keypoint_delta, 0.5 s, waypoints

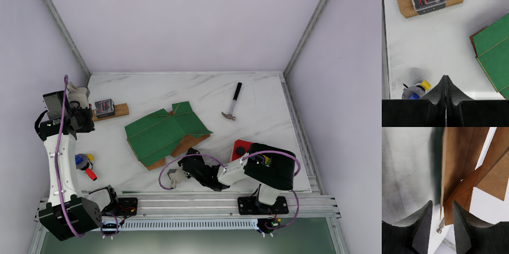R 5 911 410, -46 54 70, -32 -84 43, 30. L -378 721 447, -1 72 70, 100 0 1, 0. Camera 960, 0 86 51, 100 0 0

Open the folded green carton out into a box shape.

R493523525500496507501486508 L500500500500500500500500500
